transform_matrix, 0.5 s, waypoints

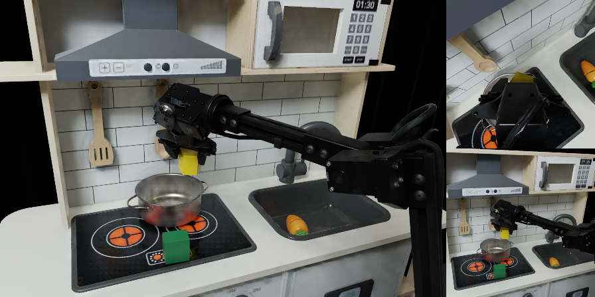R 425 85 120, 56 -36 -75, -63 -77 -10, 38. Camera -91 295 356, 82 -44 -37, -46 -89 4
matrix: 0.543 -0.628 0.558 0.425 -0.527 -0.772 -0.355 0.085 0.654 -0.101 -0.750 0.120; gripper: 0.038

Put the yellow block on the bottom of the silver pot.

matrix: 0.619 -0.660 0.425 0.447 -0.546 -0.751 -0.372 0.107 0.564 -0.001 -0.826 0.104; gripper: 0.000
